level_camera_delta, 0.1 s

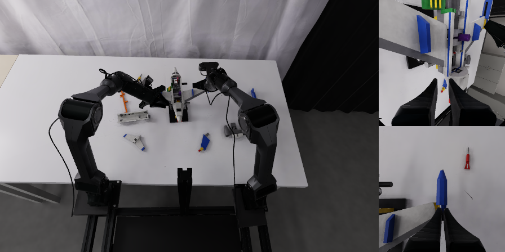R 109 788 658, -4 86 51, 100 0 7, 3. L -91 782 556, 74 68 2, 67 -74 6, 16. Camera 918, 2 87 49, 100 -2 0

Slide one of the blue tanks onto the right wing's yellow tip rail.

R500498495500499500497 L500500500500500500499
